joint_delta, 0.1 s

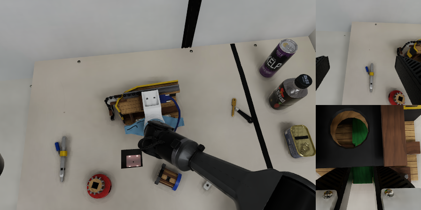R joints 45 106 -66 -32 38 65, 347 -48 44, 47 1 -88, 4 -100 0, 28. L joints -1 43 -69 -2 69 0, 215 282 338, 78 -2 -62, 0 -100 3, 95. Camera 121 -39 710, 38 -4 -92, -11 -99 0

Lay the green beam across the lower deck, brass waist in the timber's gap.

R501499503496496507472
